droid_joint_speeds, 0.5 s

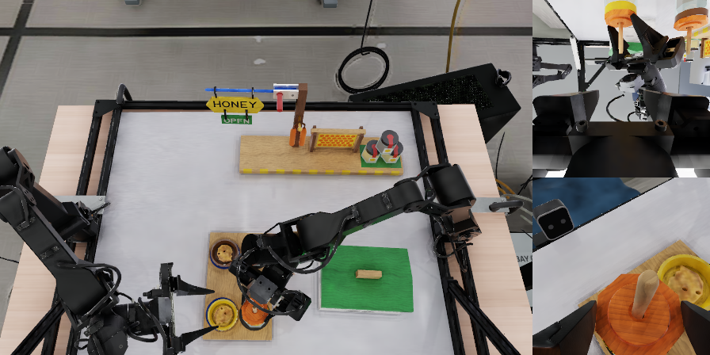R joints 14 118 84 -19 -27 -32, -198 22 92, -57 41 -71, 58 81 0, 56. L joints -51 89 53 6 -57 -26, -215 106 208, 16 -95 -27, 99 16 1, 59. Camera -314 8 1000, 43 -1 -90, 0 -100 1

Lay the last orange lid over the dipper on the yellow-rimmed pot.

[0.00, 0.00, 0.00, -0.01, 0.00, 0.00, 0.14, 0.00, 0.00, 0.00, 0.00, 0.00, 0.00, 0.25]
